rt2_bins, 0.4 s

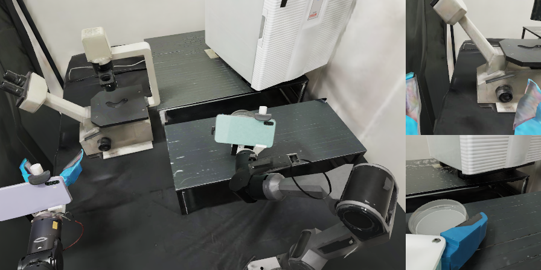R 411 -281 173, 87 -45 -21, -46 -89 -1, 123. L 425 283 204, 100 -4 -8, -4 -100 0, 109. Camera -115 31 776, 63 -20 -75, -31 -95 -1

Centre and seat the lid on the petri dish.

0 128 128 128 128 128 128 25 128 128 128 129 128 128 51
